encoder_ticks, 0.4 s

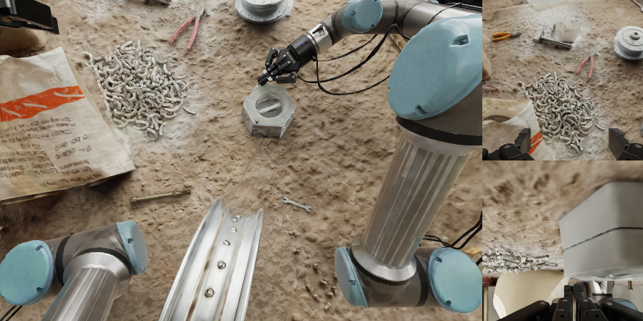R joints 91 -50 85 -74 -35 -148, 530 -55 105, -47 81 -36, -86 -50 -1, 5. L joints -75 -54 -112 -74 82 -168, 382 343 450, 51 0 -86, 1 -100 1, 88. Camera 72 3 770, 29 0 -96, 2 -100 0
3085,1482,3015,1210,1648,368,5,1192,1434,776,1203,2984,142,88

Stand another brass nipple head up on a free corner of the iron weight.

3085,1490,3020,1198,1648,368,20,1192,1434,776,1203,2984,142,88
